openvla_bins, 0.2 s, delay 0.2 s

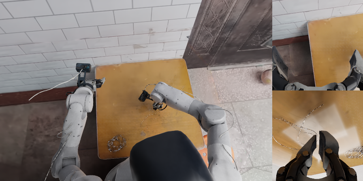R 140 112 1332, 2 42 91, 52 -78 34, 3. L -232 -69 1064, 4 -51 86, 100 2 -3, 126. Camera 1300, -2 -40 -91

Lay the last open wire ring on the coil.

128 129 129 128 128 128 0 128 128 128 128 128 128 255
